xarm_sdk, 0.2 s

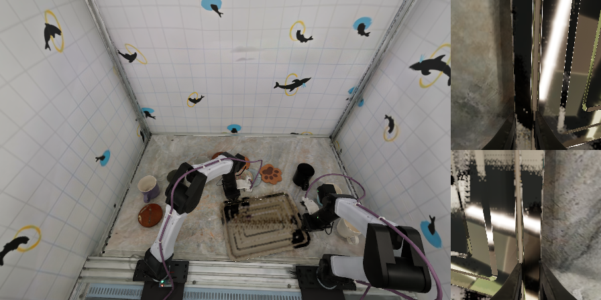R 177 -271 22, -1 27 -96, 21 -94 -26, 15. L 299 35 18, -25 -16 -95, -93 -22 28, 15. Camera -124 46 864, 66 3 -75, 4 -100 -1
right.set_servo_cartesian([177.0, -271.0, 21.9, -164.7, -2.9, 11.9])
right.set_gripper_position(132)
left.set_servo_cartesian([298.6, 34.5, 17.9, 163.4, -5.3, -75.3])
left.set_gripper_position(132)

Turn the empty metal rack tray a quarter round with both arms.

right.set_servo_cartesian([188.4, -267.9, 25.9, -164.9, -4.3, 17.3])
right.set_gripper_position(0)
left.set_servo_cartesian([287.1, 43.8, 24.9, 165.1, -6.4, -69.5])
left.set_gripper_position(0)
